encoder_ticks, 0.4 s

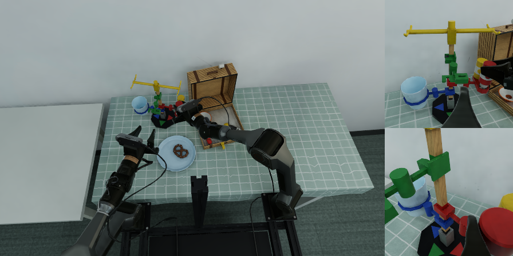R joints 48 117 -73 34 -26 -27, 427 89 172, 82 51 -25, 51 -86 -8, 34. L joints -16 42 -18 6 -10 -5, 257 211 260, 94 -32 -14, -33 -94 -5, 49. Camera -155 49 981, 50 -1 -87, -7 -100 -2
2596,3382,1212,2435,1751,1740,34,1863,2529,1845,2111,1932,1989,49

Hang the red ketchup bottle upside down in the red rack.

2599,3394,1212,2423,1739,1755,0,1863,2529,1845,2111,1932,1989,50
